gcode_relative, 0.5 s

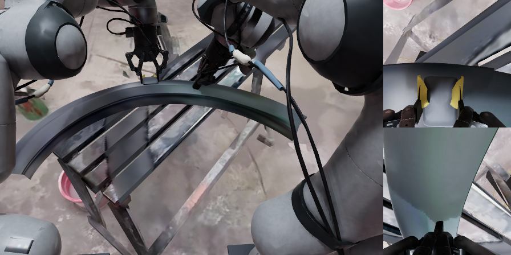R 521 -110 1005, -5 44 -90, -100 0 5, 0. L 579 46 983, -48 -4 -88, 16 -99 -4, 52. Camera -132 -25 1602, 62 -7 -78, -7 -100 4

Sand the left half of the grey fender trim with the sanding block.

T1 G91 G1 X0.0 Y0.4 Z-0.2 A0.0 B0.0 C0.0 S0.1
T2 G91 G1 X-17.9 Y58.9 Z1.3 A0.0 B-0.6 C5.3 S10.7
